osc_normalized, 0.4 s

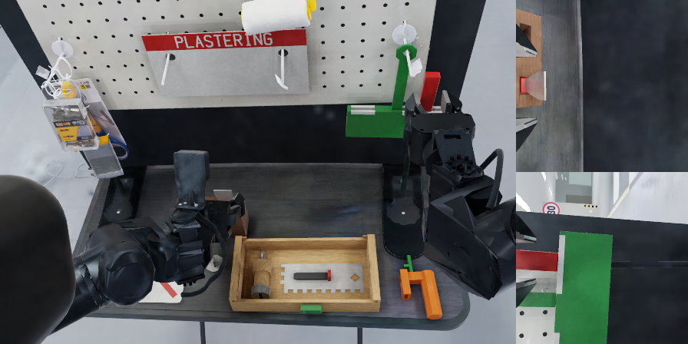R 600 -343 319, 97 -1 -23, 1 100 -1, 35. L 557 3 138, 82 -3 -57, -4 -100 0, 61. Camera 9 -202 883, 63 14 -76, 8 -99 -12

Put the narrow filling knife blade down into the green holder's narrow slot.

[-0.120, 0.001, 0.028, -0.003, 0.002, 0.002, 0.32, 0.097, -0.003, -0.073, -0.002, 0.002, 0.004, -0.13]
